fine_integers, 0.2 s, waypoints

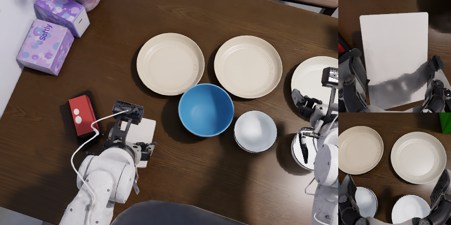R 559 -235 195, 80 13 -58, 14 -99 -2, 120. L 345 167 72, 52 2 -85, 4 -100 0, 92. Camera 176 20 1027, 27 8 -96, 30 -96 0
55900,-23504,19452,-27149,-1842,-13947,12020,34459,16736,7183,-30165,-667,-8482,9197

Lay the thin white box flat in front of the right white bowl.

55900,-23504,19452,-27149,-1842,-13947,12020,34046,13478,6418,-30183,-646,-8465,8510
